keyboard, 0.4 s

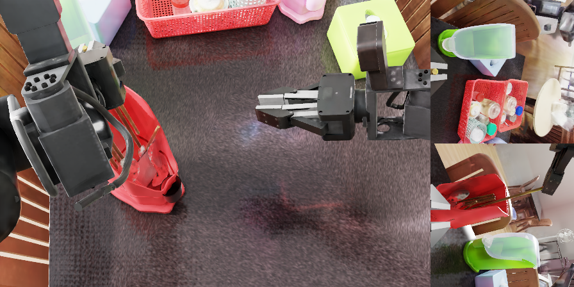R 77 614 320, -94 31 14, 21 24 95, 15. L -154 495 330, -13 61 78, 96 -12 25, 7. Camera 888, 0 92 40, 100 0 0

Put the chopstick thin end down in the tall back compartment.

R> a4 f6 i6 q5 l6 L> d4 f5 w4 k1 j2 x7
